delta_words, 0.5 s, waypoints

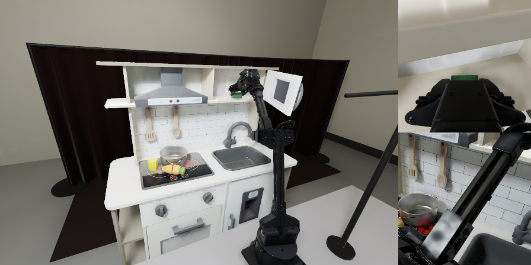R 175 112 779, -10 54 83, 99 1 11, 39. Camera 396, 1 37 93, 100 -3 0

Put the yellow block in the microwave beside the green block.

R right 2 down 4 away 4 tipaway 0 open 13
